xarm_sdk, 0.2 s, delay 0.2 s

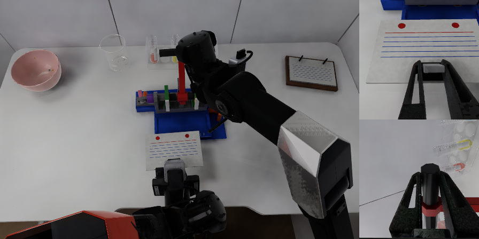R 506 -33 218, 90 5 -43, -43 -3 -90, 17. L 258 27 82, 94 7 -35, 8 -100 1, 20. Camera 68 17 696, 46 -1 -89, -1 -100 0
right.set_servo_cartesian([505.7, -33.0, 217.5, -115.7, 0.0, -86.6])
right.set_gripper_position(154)
left.set_servo_cartesian([257.7, 27.3, 81.7, 178.2, -69.7, 6.2])
left.set_gripper_position(178)

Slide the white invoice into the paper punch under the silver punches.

right.set_servo_cartesian([505.6, -33.3, 217.7, -115.7, -0.1, -86.7])
right.set_gripper_position(33)
left.set_servo_cartesian([259.0, 1.6, 64.1, 180.9, -69.8, 3.6])
left.set_gripper_position(69)
